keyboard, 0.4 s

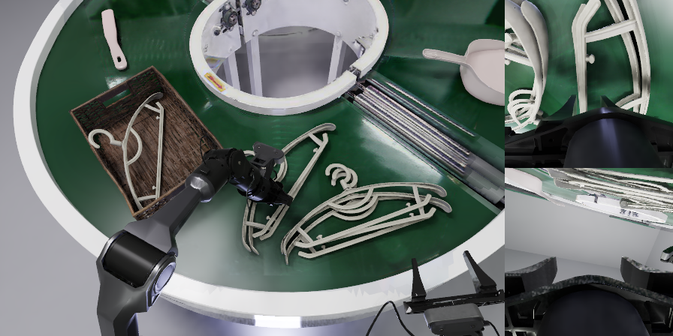R 300 715 179, -5 8 100, -97 24 -7, 85. L -4 814 367, 41 90 16, -80 26 54, 28. Camera 879, -6 87 48, 100 7 0

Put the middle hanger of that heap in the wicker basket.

L> a1
